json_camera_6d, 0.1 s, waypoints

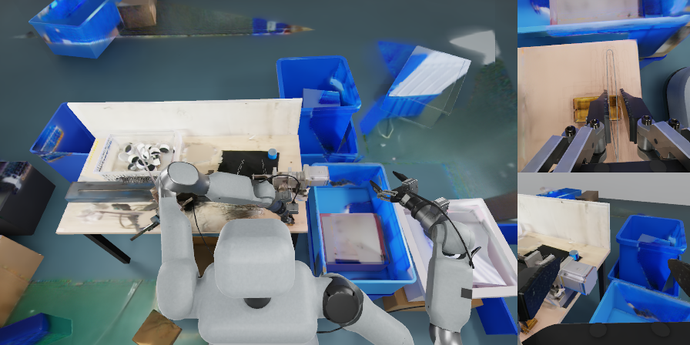R 445 14 1037, -38 -58 72, 92 -33 22, 100. L 158 229 1330, 46 50 74, 1 83 -56, 12. Camera 1263, -3 -56 -83
{"right": {"position": [0.445, 0.014, 1.037], "rotation": [-0.115, -0.747, -0.655, 0.918, -0.331, 0.217], "gripper": 0.100}, "left": {"position": [0.158, 0.229, 1.330], "rotation": [0.889, -0.263, -0.374, 0.007, 0.826, -0.564], "gripper": 0.012}}

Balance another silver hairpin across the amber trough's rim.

{"right": {"position": [0.445, 0.014, 1.037], "rotation": [-0.115, -0.747, -0.655, 0.918, -0.331, 0.217], "gripper": 0.100}, "left": {"position": [0.157, 0.219, 1.318], "rotation": [0.888, -0.265, -0.376, 0.009, 0.827, -0.562], "gripper": 0.013}}
